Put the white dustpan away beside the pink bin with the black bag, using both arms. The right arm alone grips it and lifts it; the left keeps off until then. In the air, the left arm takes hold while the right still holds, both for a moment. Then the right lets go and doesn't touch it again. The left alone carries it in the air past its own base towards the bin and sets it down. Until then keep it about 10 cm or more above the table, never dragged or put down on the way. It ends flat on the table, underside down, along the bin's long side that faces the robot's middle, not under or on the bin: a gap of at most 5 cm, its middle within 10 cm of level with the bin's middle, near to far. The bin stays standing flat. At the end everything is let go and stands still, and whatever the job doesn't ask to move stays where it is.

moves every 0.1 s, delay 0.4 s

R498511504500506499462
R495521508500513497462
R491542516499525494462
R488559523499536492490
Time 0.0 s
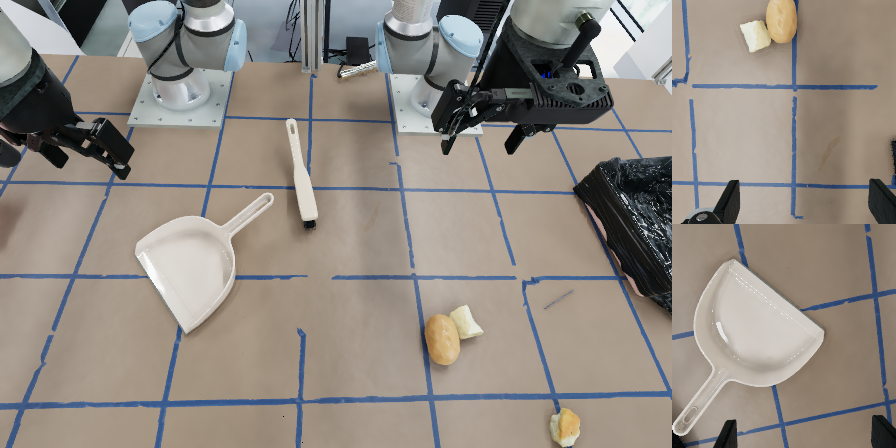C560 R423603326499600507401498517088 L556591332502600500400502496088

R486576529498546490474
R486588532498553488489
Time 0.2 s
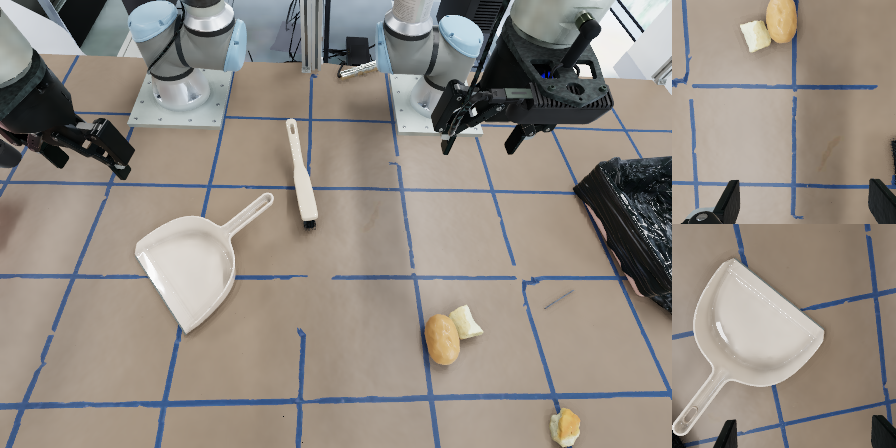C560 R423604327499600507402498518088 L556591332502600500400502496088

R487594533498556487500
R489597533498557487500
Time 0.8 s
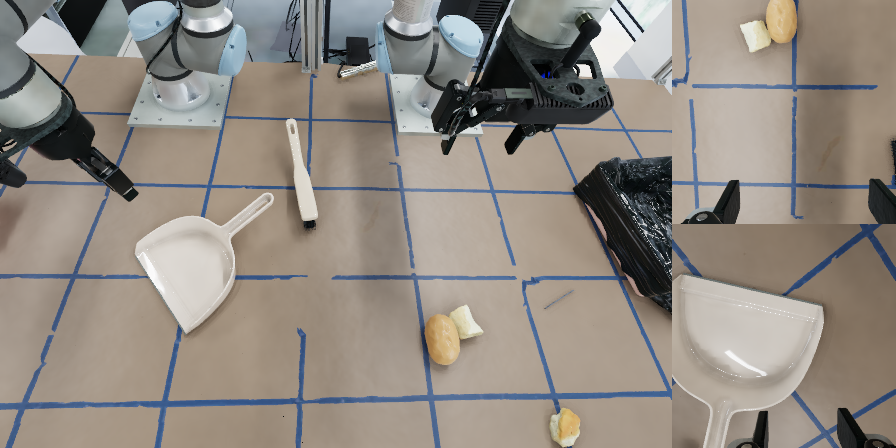C560 R419628335513599502422509563049 L556591332502600500400502496088

R500518506500511497500
R500509503500506498500
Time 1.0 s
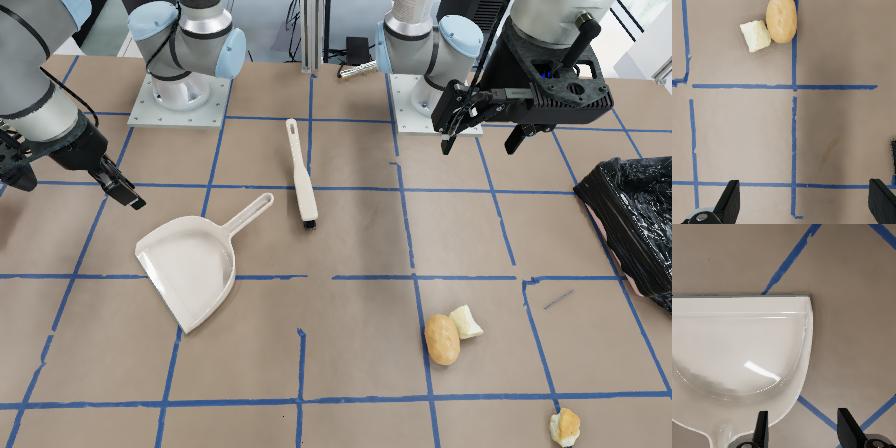C560 R418640339518598498439512578049 L556591332502600500400502496088

R500504501
hold
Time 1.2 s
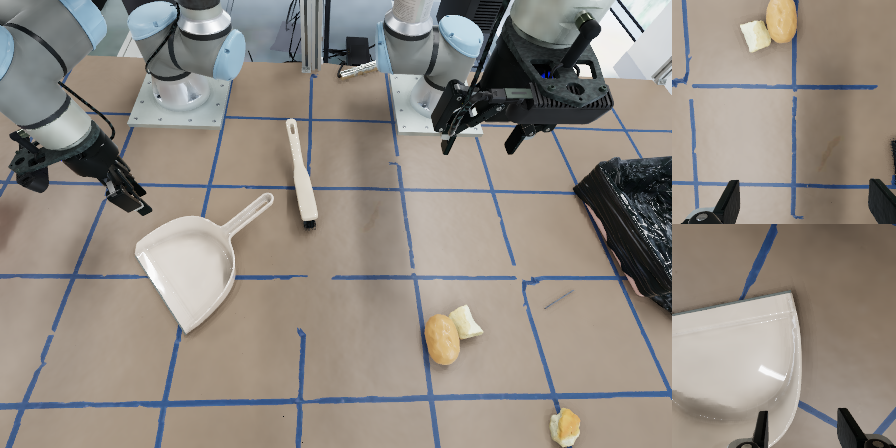C560 R417647341521598495452514587049 L556591332502600500400502496088

hold
hold
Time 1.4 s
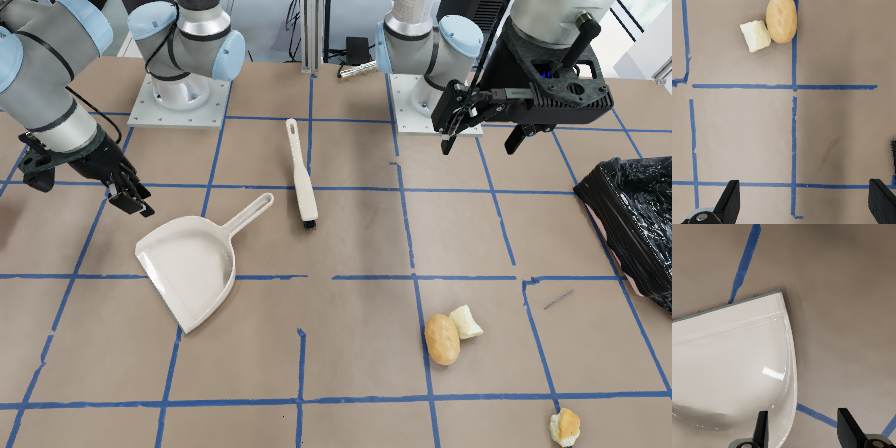C560 R417650342522597494458515589049 L556591332502600500400502496088

hold
hold
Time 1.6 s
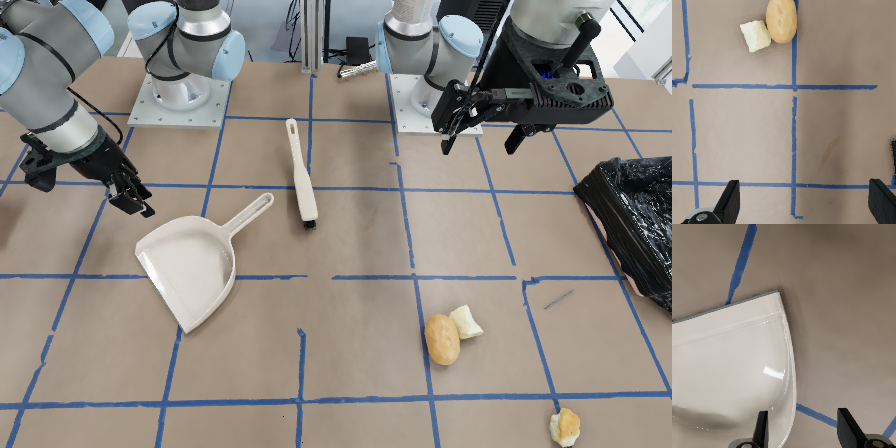C560 R417651342522597494459515590049 L556591332502600500400502496088

R501506499501499501500
R503513498
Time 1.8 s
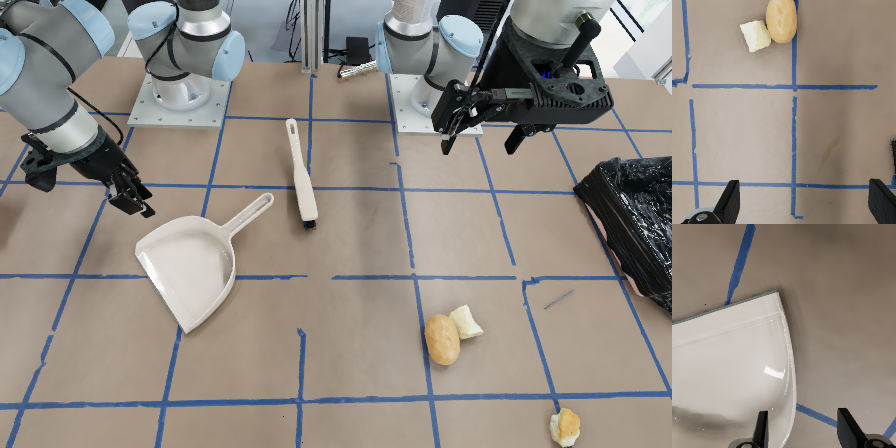C560 R417651342523597493460516590049 L556591332502600500400502496088

R505526497503499501500
R508537496504499501500
R510545497504499501500
R511548497
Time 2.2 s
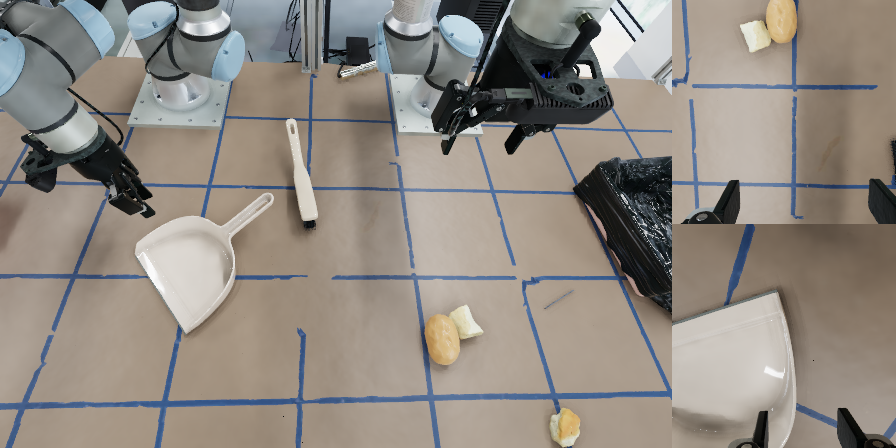C560 R417651342523597494460515590049 L556591332502600500400502496088

R510543498
R509536499
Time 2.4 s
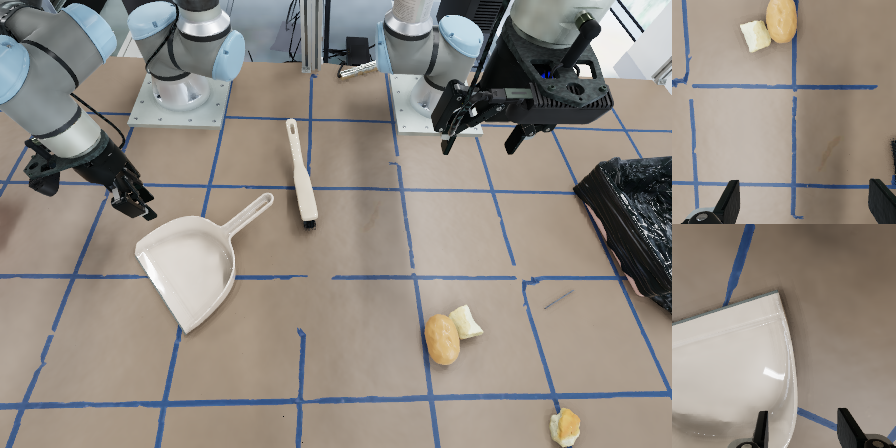C560 R418654342522597494460514590049 L556591332502600500400502496088

R507528499
R505522500
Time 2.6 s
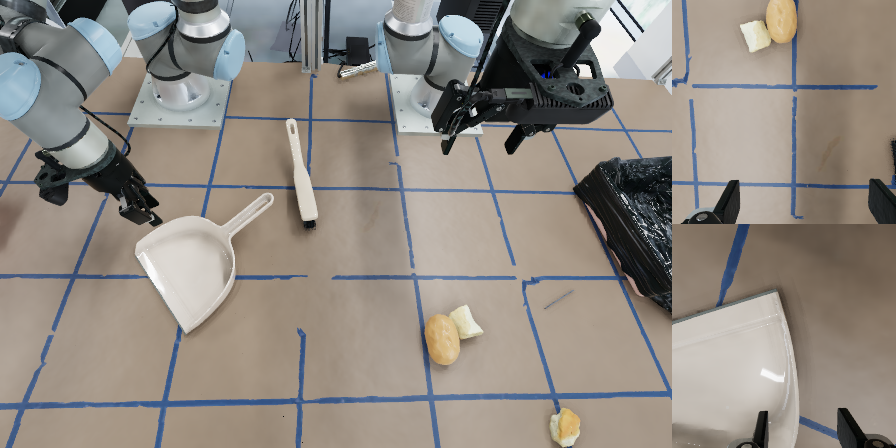C560 R419659341522597496459513590049 L556591332502600500400502496088

R503515500500500500460
R502509500500500500460
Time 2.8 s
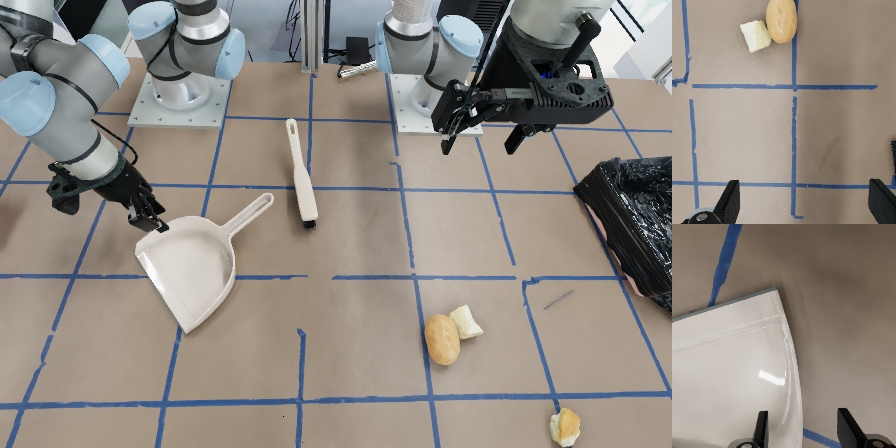C560 R420664341522598497459512590049 L556591332502600500400502496088

R501505500500500500460
R501502500
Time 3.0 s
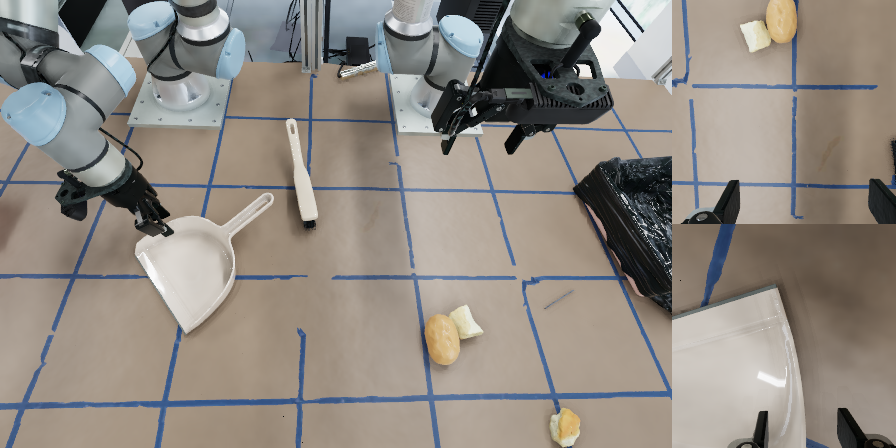C560 R421668341522598497459511590049 L556591332502600500400502496088

R501501500500500500461
R501500500500500500477
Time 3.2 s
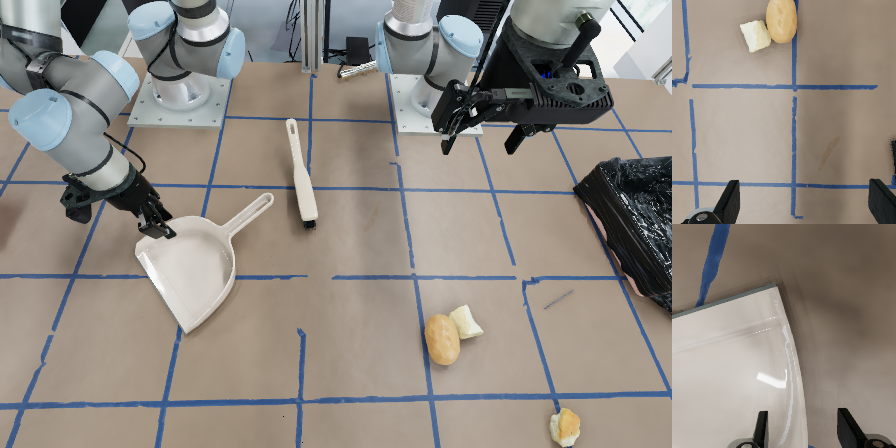C560 R421670341522598497459511590049 L556591332502600500400502496088

R501500501500500500490
R501500501500500500490
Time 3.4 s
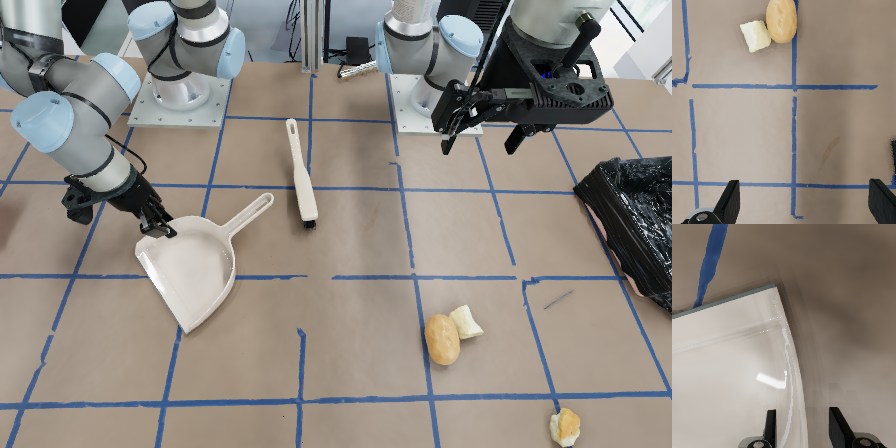C560 R421671341522598497459511590030 L556591332502600500400502496088

R500500501500500500495
R500500500500500500495
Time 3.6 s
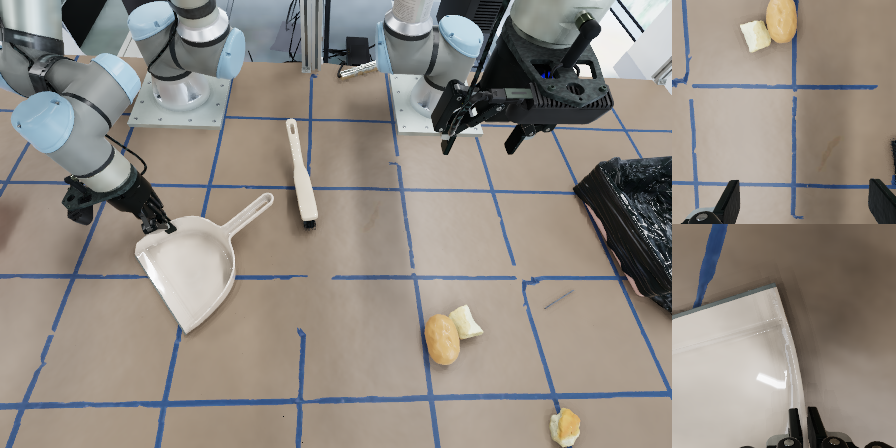C560 R421671340522598497459511591010 L556591332502600500400502496088

R500500500500500500495
hold
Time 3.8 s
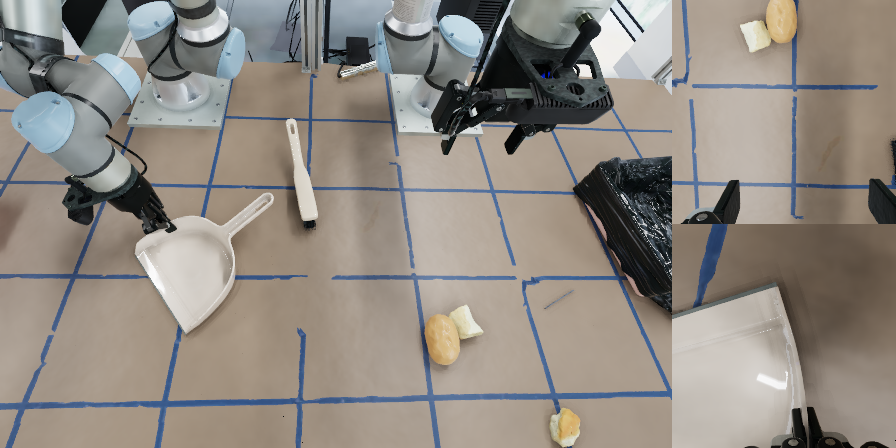C560 R421671340522598497459511591005 L556591332502600500400502496088

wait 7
R500489500
R500478500
R500457500
R500438499
R506420499499498500495
R513407500498497500495
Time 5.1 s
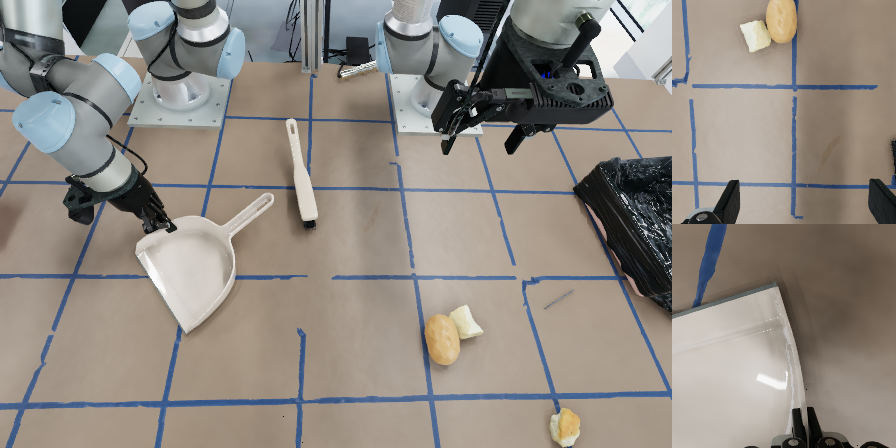C560 R422671341522598498459511591005 L556591332502600500400502496088

R535412502498496500495 L491503503500504500472
R555419503497495500495 L482505506499508500472
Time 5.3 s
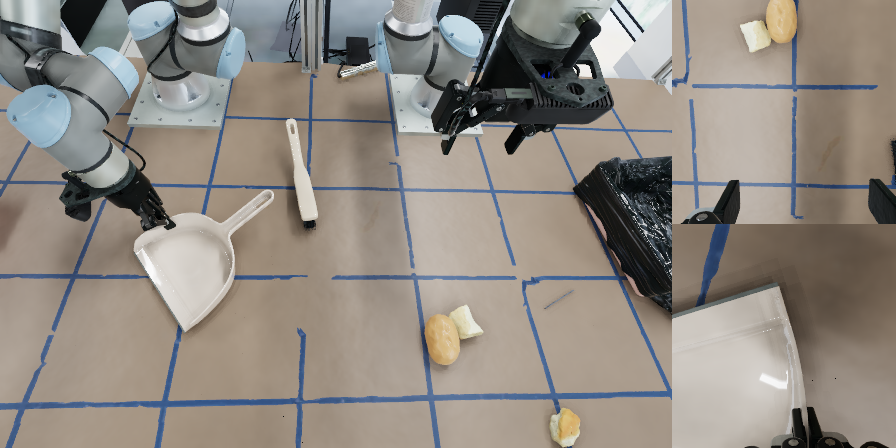C560 R422667341522598498459511591005 L556591332502600500400502496088

R576440505497495500495 L465510512499516501472
R591458506497494500495 L451514517498523501490
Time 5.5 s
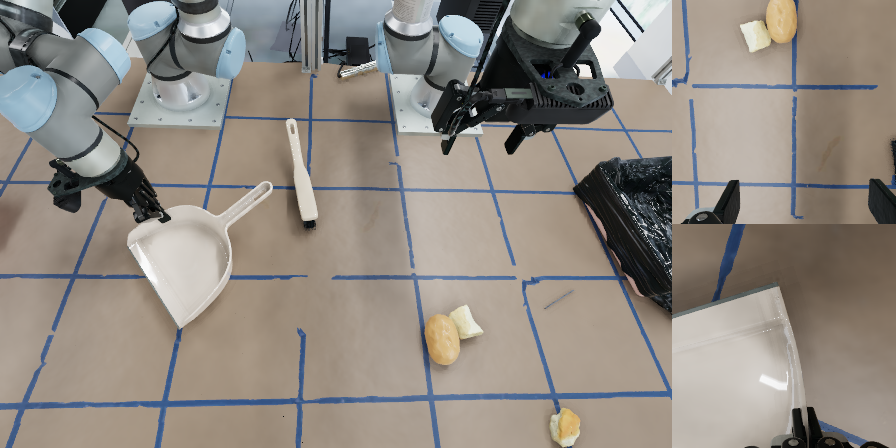C560 R422658341522598498459511590005 L556591332502600500400502496088

R596474506498495500495 L436519523498530502486
R597484506498495500495 L425522527497535502500
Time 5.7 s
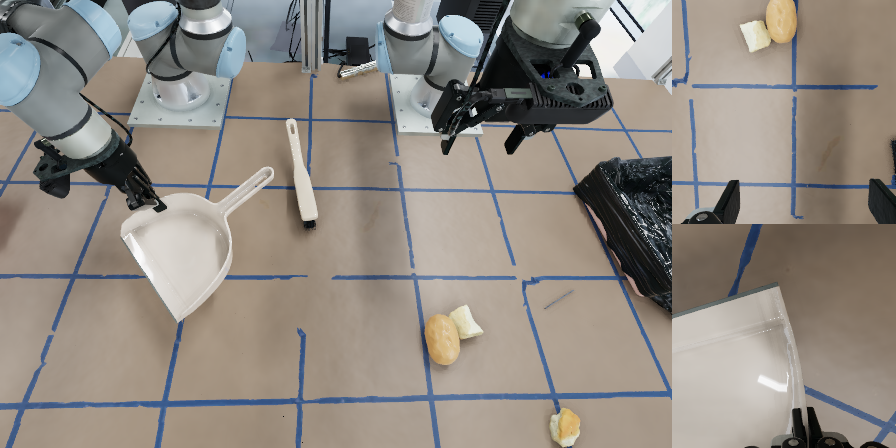C560 R425647341522598497457512590005 L556591332502600500400502497088

R587490505498495500495 L418524529497538502500
R576494504498496500495 L414525531497540502500
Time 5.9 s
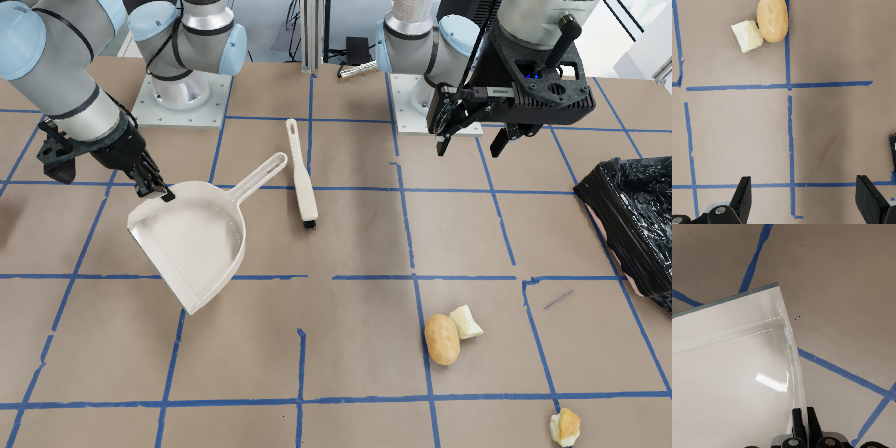C560 R434639341522598497455513589005 L552592333502600500400502502067

R553496503498497500495 L415525531497539502500
R534497501 L417524530497538502500
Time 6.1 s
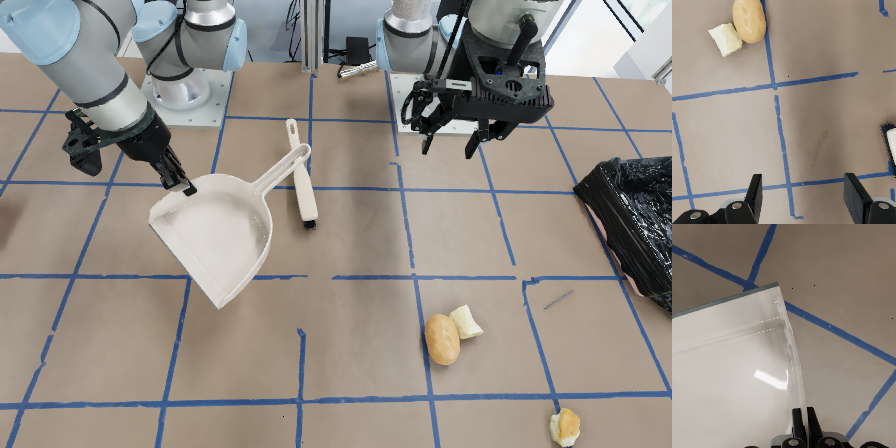C560 R445636342522597496453514587005 L545594336501600499401501514060

R518498500 L428522526498533502500
R509498499 L437519523498529502500
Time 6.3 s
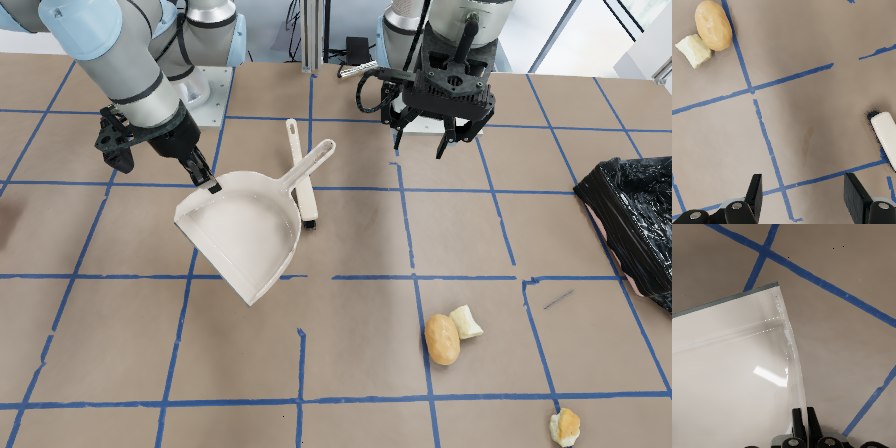C560 R456635343522597496451514586005 L536597339500600497404500529060

R504499499 L456514516499520501500
R501499498 L472509511499513501500
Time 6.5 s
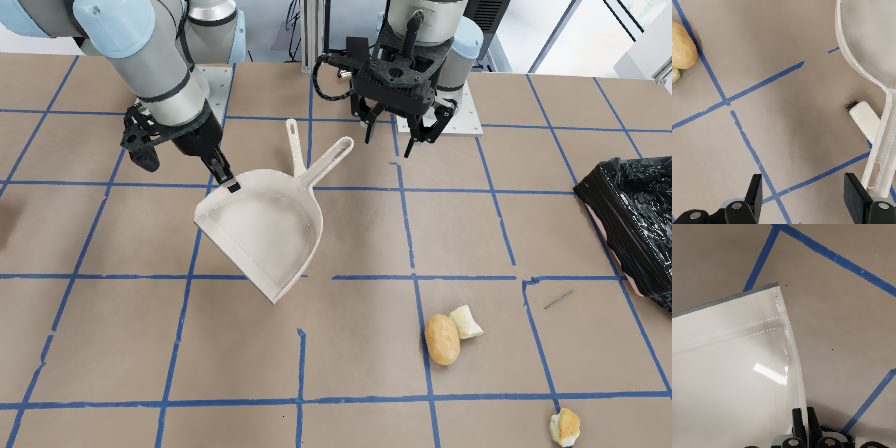C560 R464634344522597496450515585005 L525600343498600496410500545060

L484505506499507500500
L492503503500504500500
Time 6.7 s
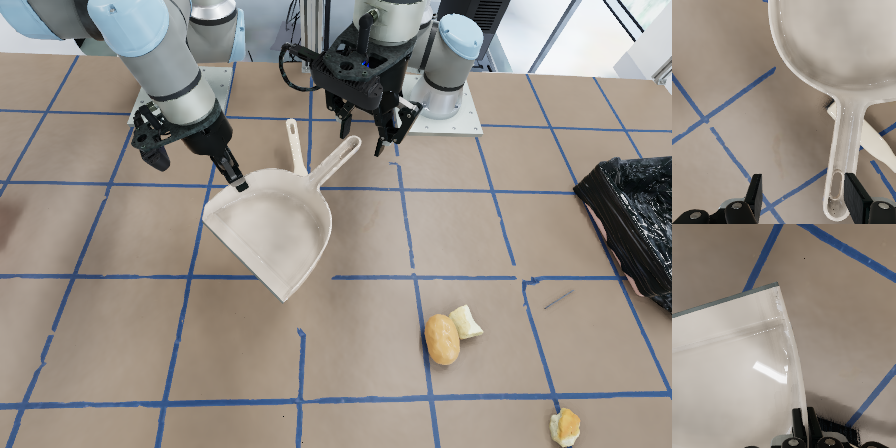C560 R466634344522597496450515585005 L516603346497600495418500557060

L496502501
L498501501
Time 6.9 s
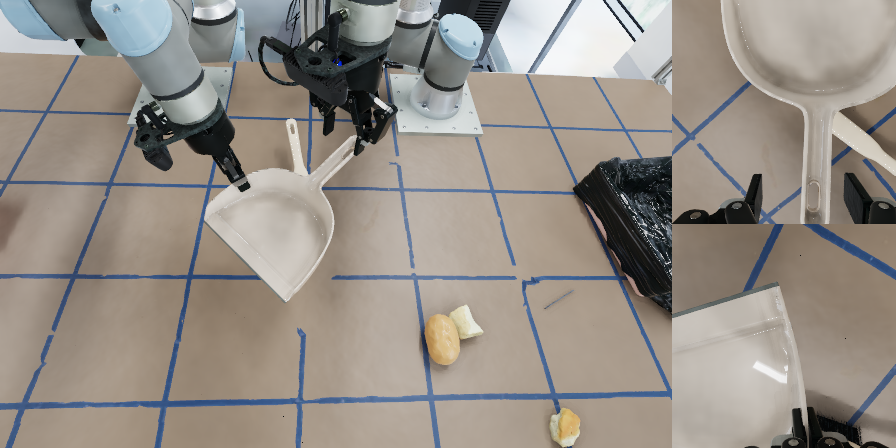C560 R467634344522597496450515585005 L510604348496600495424500565060

hold
hold
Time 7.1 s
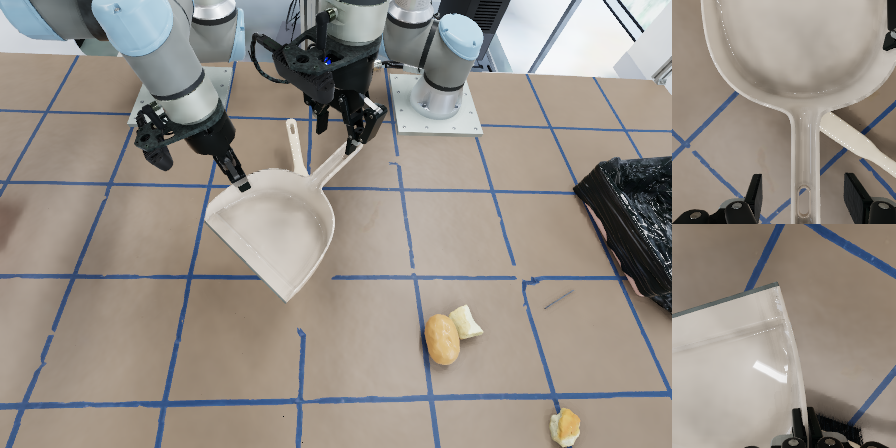C560 R467634344522597495450516585005 L508605349496600495426500568060

hold
hold
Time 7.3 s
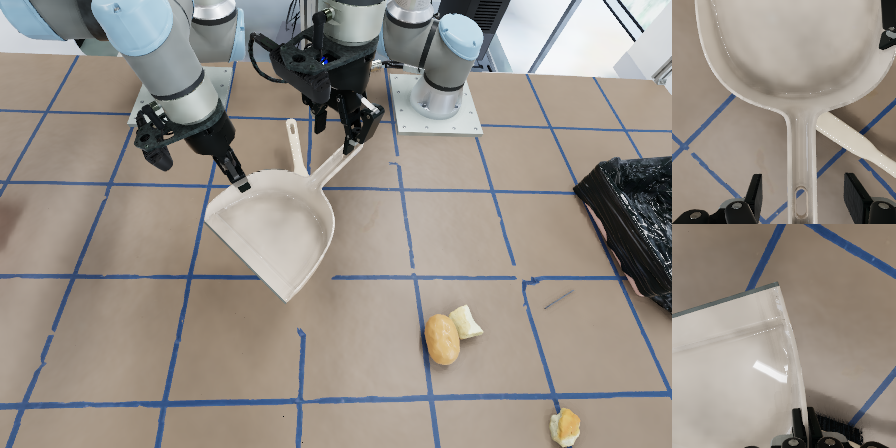C560 R467634344522597495450516585005 L507605349496600495427500568060

hold
hold
